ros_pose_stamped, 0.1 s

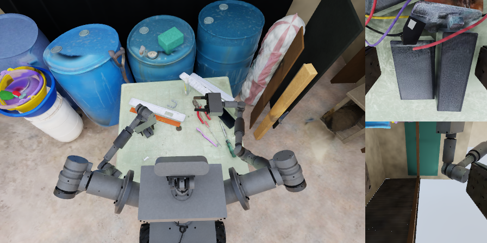R 538 -104 205, -1 100 9, -100 -1 0, 78. L 442 224 29, 0 0 -100, 54 -84 0, 78. Camera -173 1 1326, 46 -1 -89, -3 -100 0
right_pose: {position: {x: 0.5377, y: -0.1040, z: 0.2048}, orientation: {x: -0.479, y: 0.476, z: 0.523, w: 0.520}}
right_gripper: {position: 0.0780}
left_pose: {position: {x: 0.4423, y: 0.2236, z: 0.0288}, orientation: {x: 0.959, y: 0.282, z: 0.002, w: 0.001}}
left_gripper: {position: 0.0780}

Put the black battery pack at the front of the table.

right_pose: {position: {x: 0.5377, y: -0.1041, z: 0.2046}, orientation: {x: -0.479, y: 0.477, z: 0.523, w: 0.520}}
left_pose: {position: {x: 0.4421, y: 0.2237, z: 0.0192}, orientation: {x: 0.959, y: 0.282, z: 0.003, w: 0.000}}
left_gripper: {position: 0.0439}
